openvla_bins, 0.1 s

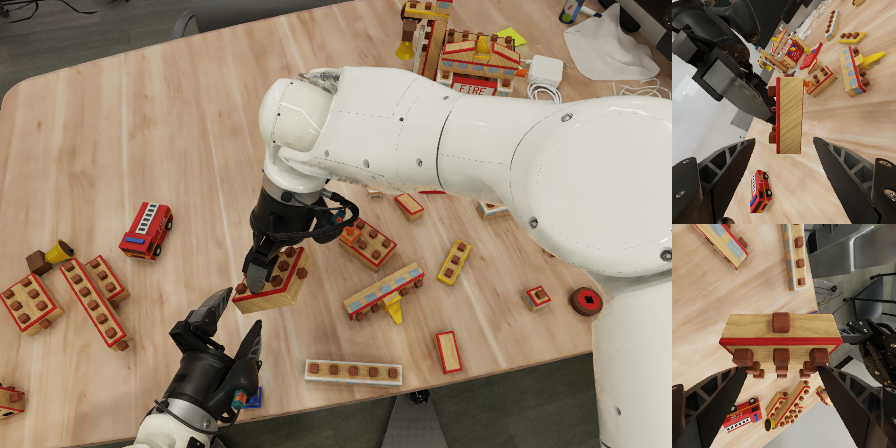R -110 62 626, -31 72 63, -22 59 -78, 77. L -139 127 602, 23 -59 77, 44 77 46, 70. Camera 744, 0 -51 -86

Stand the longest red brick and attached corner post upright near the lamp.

128 128 128 128 128 128 102 130 125 133 128 128 128 202
